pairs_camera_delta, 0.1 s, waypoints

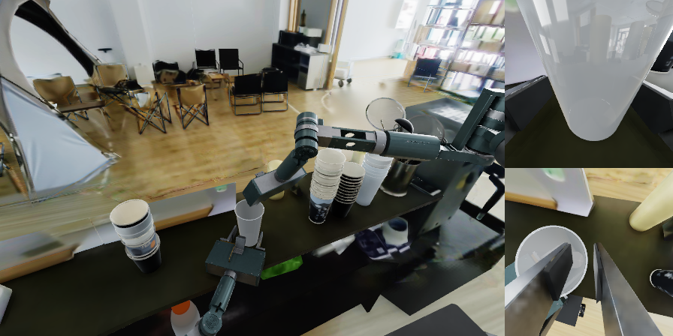R 23 91 720, -30 46 84, 82 -32 47, 22. L -15 213 777, 27 -49 83, 96 16 -22, 80. Base. Head -20 35. Camera 654, 1 -82 -58

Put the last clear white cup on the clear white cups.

R: position x=+2 y=+16 z=+8 rotation rx=-0.5 ry=+0.1 rz=-0.4 grip=-1 | L: position x=+1 y=+0 z=+0 rotation rx=+0.5 ry=-0.2 rz=+0.0 grip=-1 | base forward=+0 left=+0 turn_left=+0.0 | head pan=+0.4 tilt=-0.2
